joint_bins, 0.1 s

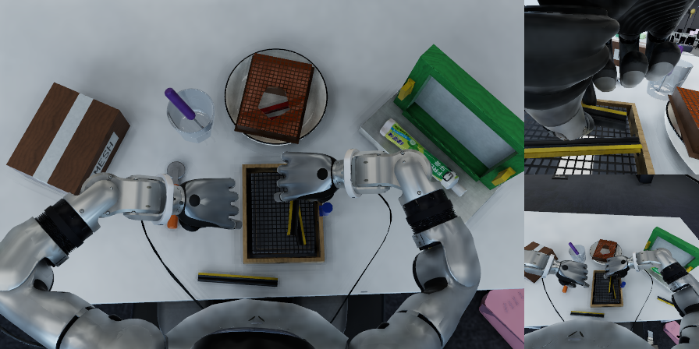R joints -42 -43 40 18 -53 -67 7, 258 -51 69, -11 11 -99, 0 -99 -11, 13, tips 8 -79 134, 6 -105 133, 13 -74 87, 27 -78 83, 40 -81 75. L joints -45 67 -60 -14 32 -44 -15, 207 70 89, -5 0 -100, 6 -100 0, 26, tips -4 76 133, -6 115 132, 5 79 82, 19 82 79, 34 82 75. Camera 61 -6 947, 25 1 -97, 4 -100 0

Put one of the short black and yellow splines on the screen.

124 137 132 132 125 129 129 0 128 128 128 128 128 128 128 128 128 128 128 128 128 128 128 128 128 128 128 128 128 128 93 128 128 128 128 128 128 128 128 128 128 128 128 128 128 128
